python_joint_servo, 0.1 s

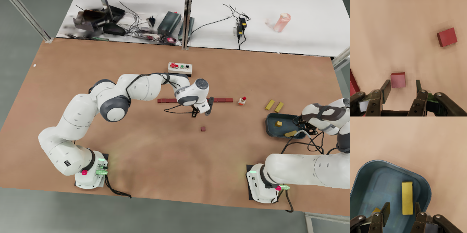R joints -8 -8 -34 -159 -8 152 36, 298 -764 96, 0 0 -100, -93 -36 0, 48. L joints -42 53 -24 -80 23 126 33, 376 -100 38, -3 -1 -100, -97 22 3, 48. Camera -141 14 1178, 39 1 -92, 8 -100 2
right.servo_j([-0.132, -0.141, -0.588, -2.779, -0.143, 2.648, 0.636])
right.gripper.move(0.048)
left.servo_j([-0.736, 0.921, -0.413, -1.395, 0.395, 2.203, 0.574])
left.gripper.move(0.048)

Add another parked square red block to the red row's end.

left.servo_j([-0.755, 0.941, -0.388, -1.370, 0.421, 2.201, 0.562])
left.gripper.move(0.047)
